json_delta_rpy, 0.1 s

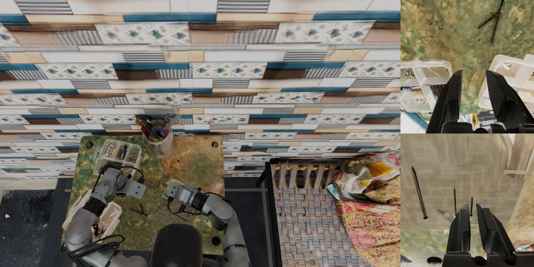R 259 10 16, 0 0 -100, 90 -43 0, 9. L 278 252 113, -1 0 -100, -96 27 1, 29. Camera 29 -46 1142, 44 3 -90, 4 -100 -1

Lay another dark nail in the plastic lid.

{"right": {"position": {"x": -0.8, "y": -4.3, "z": 11.2}, "rotation": {"roll": 0.1, "pitch": -0.3, "yaw": 0.1}}, "left": {"grip": 0.34}}
